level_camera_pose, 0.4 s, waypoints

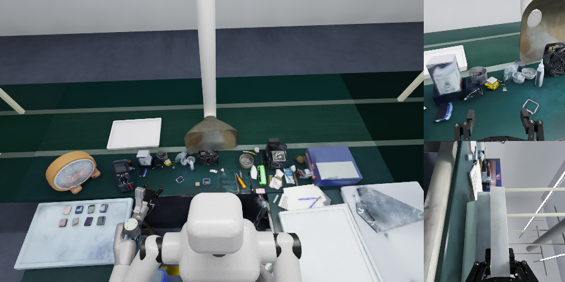R 352 1231 224, 64 0 77, 0 -100 0, 25. L -343 1167 478, 20 27 94, 98 2 -22, 70. Camera 1295, -2 83 55, 100 2 0
R588808306564500577500400500025 L414792369520527594598502478070

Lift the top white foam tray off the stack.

R588807306564500577500400500000
